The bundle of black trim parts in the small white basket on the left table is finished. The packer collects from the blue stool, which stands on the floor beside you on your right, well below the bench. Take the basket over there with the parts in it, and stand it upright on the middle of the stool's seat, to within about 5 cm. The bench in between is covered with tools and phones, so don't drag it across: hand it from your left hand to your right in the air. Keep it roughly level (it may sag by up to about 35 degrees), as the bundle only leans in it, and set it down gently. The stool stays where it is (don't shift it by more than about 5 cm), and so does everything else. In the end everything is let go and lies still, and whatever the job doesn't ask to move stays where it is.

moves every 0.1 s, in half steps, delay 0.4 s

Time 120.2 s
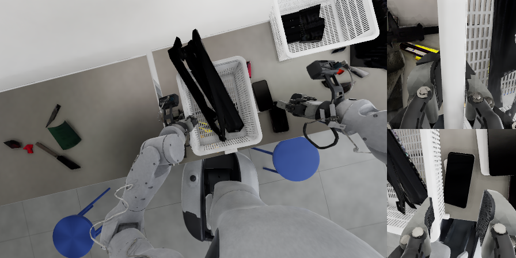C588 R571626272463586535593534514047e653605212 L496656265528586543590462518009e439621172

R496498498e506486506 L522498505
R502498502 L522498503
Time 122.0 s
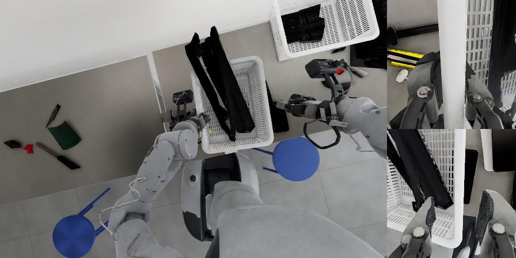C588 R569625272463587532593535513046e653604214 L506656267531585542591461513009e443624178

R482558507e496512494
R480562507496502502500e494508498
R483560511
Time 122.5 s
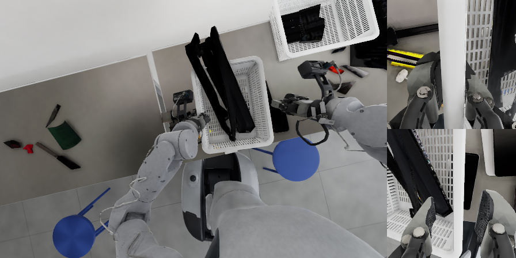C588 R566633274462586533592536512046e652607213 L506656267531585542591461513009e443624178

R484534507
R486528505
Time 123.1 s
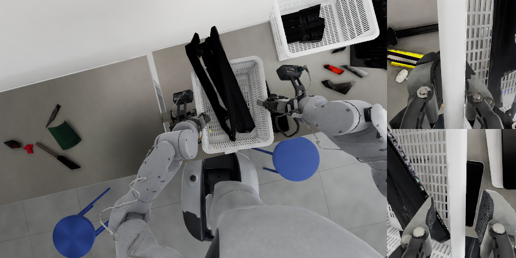C588 R562647278462587533593536511046e647612213 L506656267531585542591461513009e443624178

R494512502
R494512504
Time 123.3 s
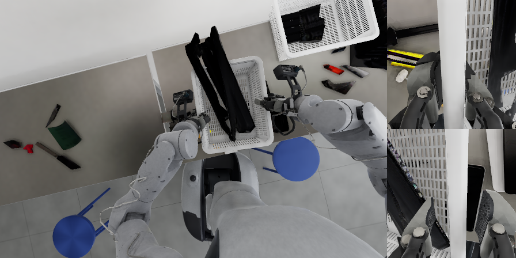C588 R561650279462587532593536511046e645613213 L506656267531585542591461513009e443624178

R494514504
R494514504
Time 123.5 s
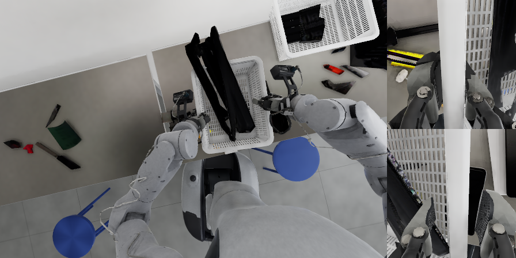C588 R560651279462587532593536511046e645614213 L506656267531585542591461513009e443624178

R494516504e486516495
R494512502e486516493
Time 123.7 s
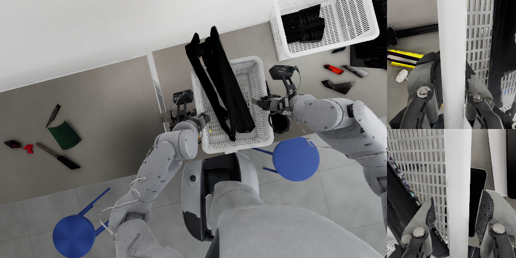C588 R559652280462587532593536511046e644615213 L506656267531585542591461513009e443624178

R494506498500500500460
R498500500500500500460
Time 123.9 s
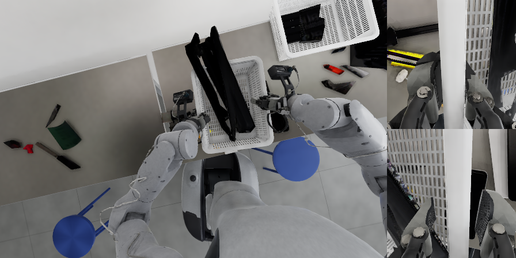C588 R559654280462587532593536511046e643615213 L506656267531585542591461513009e443624178

R498500500500498500467
R498500498500498500487
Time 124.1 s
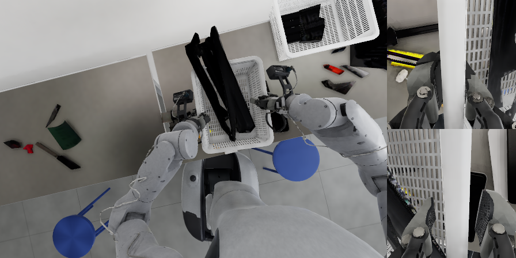C588 R558655281462587532593536511046e642617213 L506656267531585542591461513009e443624178

R496498498500500502493
R496498498500500502493
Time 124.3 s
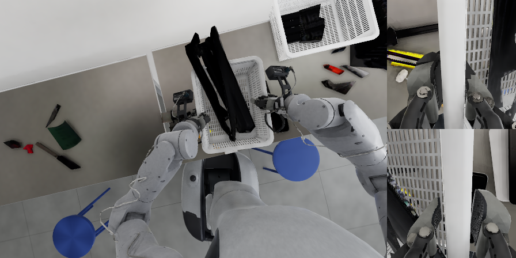C588 R558655281463587532593536511013e642617212 L506656267531585542591461513009e443624178

R496498498500498500493
R496498498
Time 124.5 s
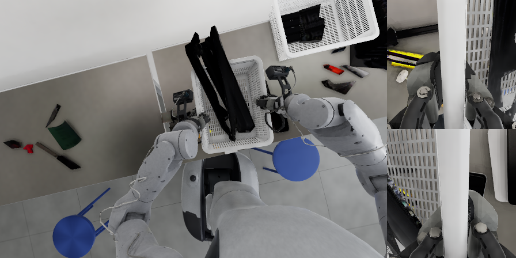C588 R559656281463587532593535511007e642617212 L506656267531585542591461513009e443624178

R496498498
R496498498
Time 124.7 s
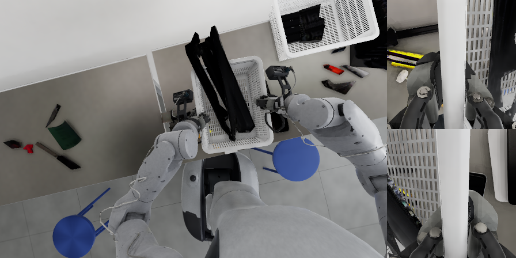C588 R559656281463587533593536511007e642617212 L506656267531585542591461513009e443624178

R496498498
R496498498
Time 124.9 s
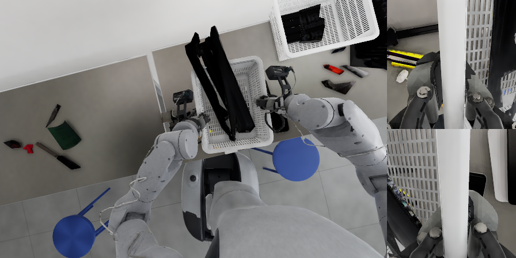C588 R559655281463587532593535511007e642617212 L506656267531585542591461513009e443624178

R496498498
R496498498
R496498498
R496498498
R496498498
R496498498
R496498498
R496498498
R496498498 L500500498500500500536
R496498498 L500500498500500500536
R498496502502500502495 L500502498498500500527
R502498504502502500495 L498504498498500502507
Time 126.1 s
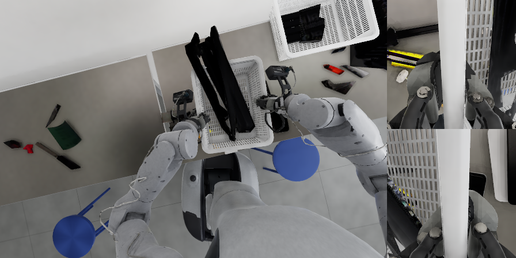C588 R559655281463587532593535511007e642617212 L506656267531585542591461513009e443624178

R504498504500502500495 L498504500
R502498504 L498504500
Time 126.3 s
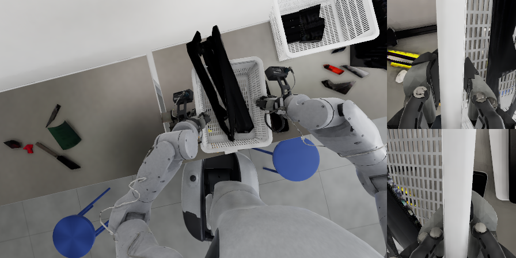C588 R558656280462587531593536512006e642617212 L506655267531585543591460512036e443624178

L496502500
L488480499
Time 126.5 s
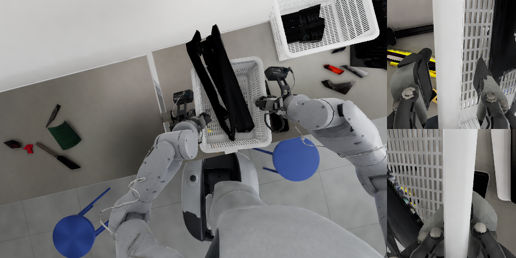C588 R558655280462587532593536511006e642617212 L506655267531585542591460513043e443624179

L480460497
R506500500 L474440501
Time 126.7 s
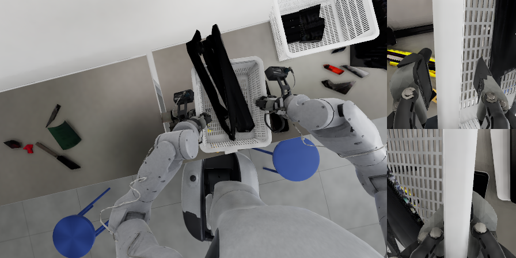C588 R558655280462587532593536511006e642617212 L506656267531585542591461513043e443624179

R512500499 L470434500
R514502497500502500495 L472436502
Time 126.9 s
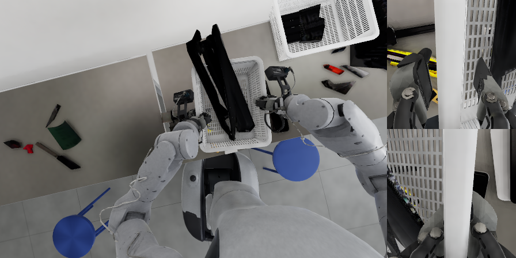C588 R558655280462587532593536511006e642617212 L506655267531586541591461513043e442623179

R537500488500508500495 L464440500
R559500481500512500495 L456442496e448452501
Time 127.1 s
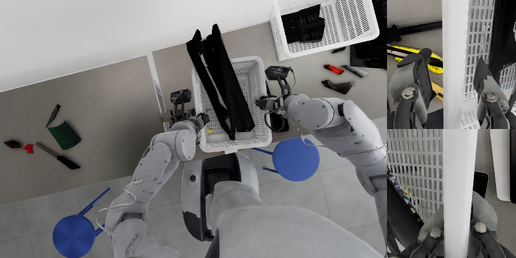C588 R558655281462587532593536511006e642617212 L503649266531586541591461513043e439621180

R571502482500512498495 L452444497e442444497
R573502480500512498495e533500444 L464464500
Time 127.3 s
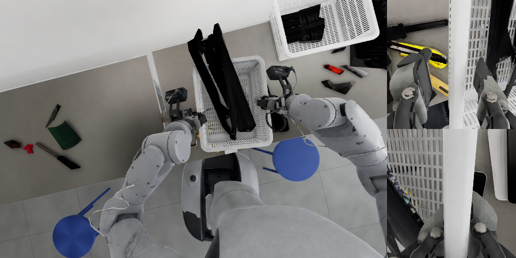C588 R560655281463587532593536511006e643617211 L500643266531586541591461513043e436619182

R573502478500512498495e531502438 L480480501
R571502478498512500495 L490490497
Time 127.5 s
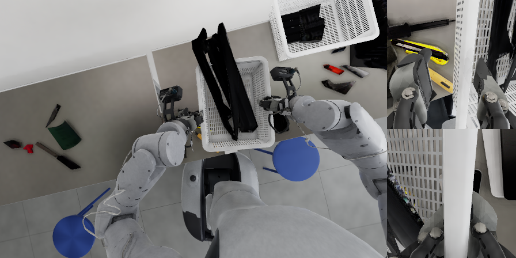C588 R565655279463587534593536507006e646616208 L497637265532586541591460513043e432615182

R571502478498512500495 L494494498e474468497
R575502480500514498495 Le470464498
